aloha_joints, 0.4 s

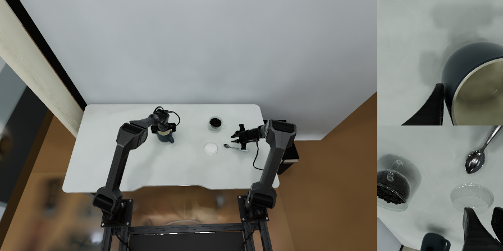R joints -16 127 -59 66 40 12, 379 -290 115, 25 49 -83, -96 3 -27, 21. L joints -25 143 -100 13 41 -39, 461 117 90, 18 3 -98, 9 -100 -1, 89. Camera -189 4 1154, 54 -3 -84, -4 -100 1
[-0.437, 2.495, -1.749, 0.222, 0.718, -0.681, 0.89, -0.285, 2.221, -1.038, 1.159, 0.696, 0.214, 0.22]

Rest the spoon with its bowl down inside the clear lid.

[-0.518, 2.503, -1.762, 0.236, 0.684, -0.683, 0.49, -0.415, 2.317, -1.152, 0.978, 0.780, 0.464, 0.34]
